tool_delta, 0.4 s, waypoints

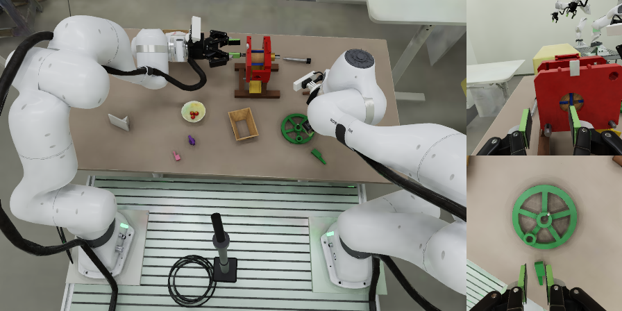R 264 979 497, -9 100 -3, 80 9 59, 26. L 25 936 780, 100 -1 0, 0 1 -100, 53. Camera 1076, 1 92 38, 100 -1 0

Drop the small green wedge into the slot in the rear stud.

R425502541489464491501 L500500500500500500499
